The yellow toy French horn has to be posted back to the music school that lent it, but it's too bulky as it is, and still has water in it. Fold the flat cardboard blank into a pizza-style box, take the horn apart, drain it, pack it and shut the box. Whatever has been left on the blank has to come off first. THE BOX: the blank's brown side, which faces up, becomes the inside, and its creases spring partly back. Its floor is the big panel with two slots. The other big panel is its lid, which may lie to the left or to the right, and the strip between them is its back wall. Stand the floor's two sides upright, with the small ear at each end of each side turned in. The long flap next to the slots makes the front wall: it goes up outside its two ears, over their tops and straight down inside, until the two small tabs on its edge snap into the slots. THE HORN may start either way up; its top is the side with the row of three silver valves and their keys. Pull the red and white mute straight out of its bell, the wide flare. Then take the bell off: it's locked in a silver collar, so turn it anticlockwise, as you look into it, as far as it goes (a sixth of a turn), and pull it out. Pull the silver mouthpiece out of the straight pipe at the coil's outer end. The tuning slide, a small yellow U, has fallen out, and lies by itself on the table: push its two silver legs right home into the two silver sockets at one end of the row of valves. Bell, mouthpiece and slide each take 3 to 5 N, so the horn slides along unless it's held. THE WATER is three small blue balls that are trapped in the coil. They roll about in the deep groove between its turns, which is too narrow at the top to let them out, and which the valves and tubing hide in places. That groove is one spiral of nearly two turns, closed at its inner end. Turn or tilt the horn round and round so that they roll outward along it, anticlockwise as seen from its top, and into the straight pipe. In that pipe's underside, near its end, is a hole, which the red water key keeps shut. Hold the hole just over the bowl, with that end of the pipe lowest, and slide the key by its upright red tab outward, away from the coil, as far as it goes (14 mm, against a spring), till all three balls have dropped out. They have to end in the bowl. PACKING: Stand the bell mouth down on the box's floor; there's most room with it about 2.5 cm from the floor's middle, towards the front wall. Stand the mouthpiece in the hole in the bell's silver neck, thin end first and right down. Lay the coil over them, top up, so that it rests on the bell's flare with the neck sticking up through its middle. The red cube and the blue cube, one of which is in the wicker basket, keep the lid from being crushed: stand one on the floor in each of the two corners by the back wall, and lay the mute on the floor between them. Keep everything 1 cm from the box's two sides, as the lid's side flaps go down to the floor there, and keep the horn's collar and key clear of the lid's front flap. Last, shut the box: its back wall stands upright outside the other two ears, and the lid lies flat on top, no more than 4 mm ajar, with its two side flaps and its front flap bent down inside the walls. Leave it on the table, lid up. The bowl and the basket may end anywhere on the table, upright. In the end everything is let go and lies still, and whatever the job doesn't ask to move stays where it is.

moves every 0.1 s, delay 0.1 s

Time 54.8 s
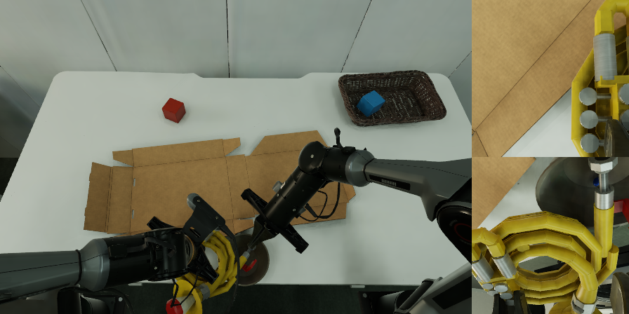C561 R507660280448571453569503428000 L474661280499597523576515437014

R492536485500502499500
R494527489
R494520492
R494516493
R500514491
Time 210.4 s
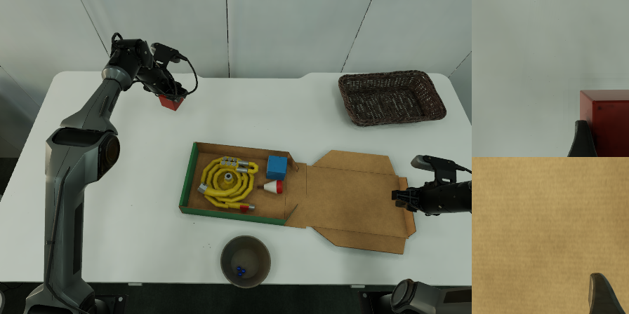C561 R605674309488596527598516488025 L451667392515594530590500456050

R516506490496499503500
R512506491496499503500
R510506492496499503500
R508505492497499503500
R507505492497499503500
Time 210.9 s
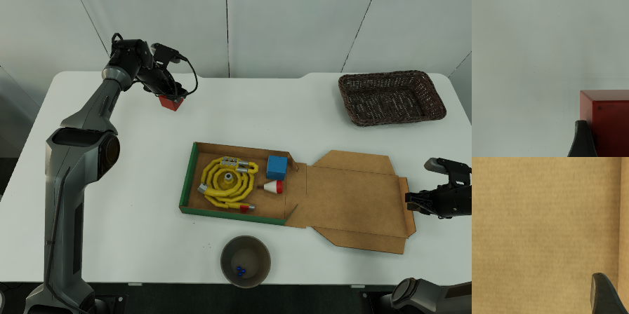C561 R612674307486596524598518487024 L451667392515594530590500456050

R507505492497499503500
R507505493497499502500
R504505494497499502500
R502505495497499502500
R500504495498499502500
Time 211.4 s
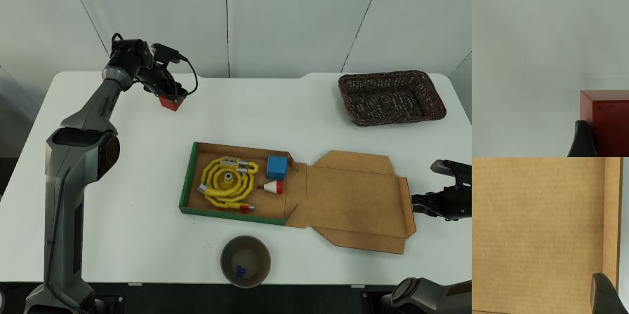C561 R615675305485596523597518487024 L451667392515594530590500456050

R499504496498500502500
R499504496498500502500
R498504496498500502500
R499503496
R499502498
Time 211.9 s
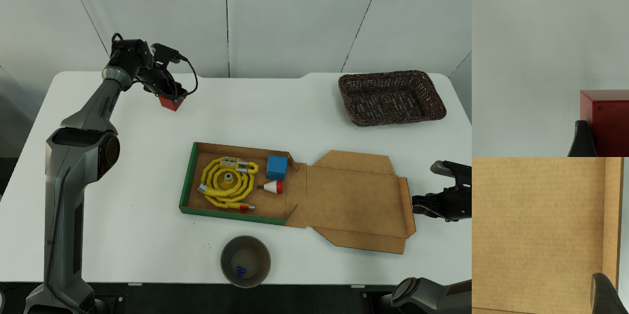C561 R615675305484596522597519488024 L451667392515594530590500456050

hold
hold
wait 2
L514498495500505500490
L528497489500510500490
L539496484500513500490
